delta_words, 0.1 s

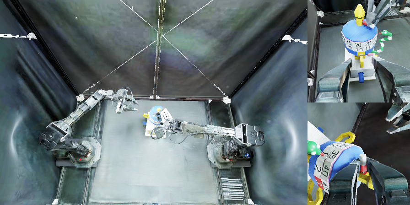R 43 937 395, -64 58 50, -39 -81 44, 10. L -73 928 447, 91 39 -16, -16 -3 -99, 33. Camera 1236, 3 89 46, 100 -3 0

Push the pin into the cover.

R right 2 away 3 tipaway 0 close 3 L right 0 tipaway 0 close 1
